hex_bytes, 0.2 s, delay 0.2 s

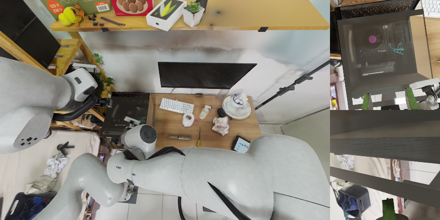R -289 690 122, -63 78 4, 78 63 -4, 0. L -278 447 244, 3 94 35, 100 -1 -7, 44. Camera 971, -3 90 43, 100 4 0

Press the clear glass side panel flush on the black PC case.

8BB7F9807800800800FFF800800800800800800808
